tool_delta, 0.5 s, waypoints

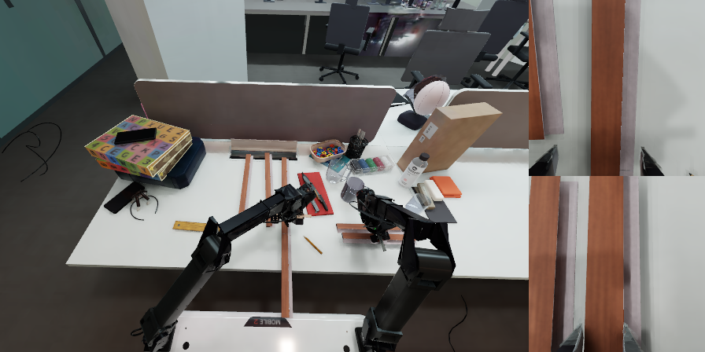R 456 773 376, 57 82 -2, -2 -1 -100, 24. L 93 754 430, 1 95 30, 100 1 -4, 47. Camera 813, 1 76 66, 100 -2 0

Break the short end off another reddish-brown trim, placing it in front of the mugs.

R487501515499499499488 L500500500500500500501
